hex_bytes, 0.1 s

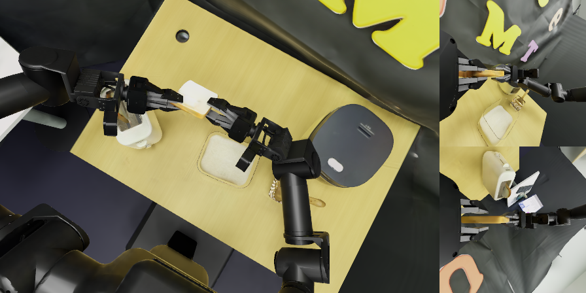R -23 685 163, -87 -1 48, 29 -80 52, 33. L -114 662 174, 96 28 -9, -29 80 -53, 14. Camera 1029, 0 100 8, 100 0 0

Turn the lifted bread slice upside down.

8077FD8398047EC809D2D800800800800800800E28
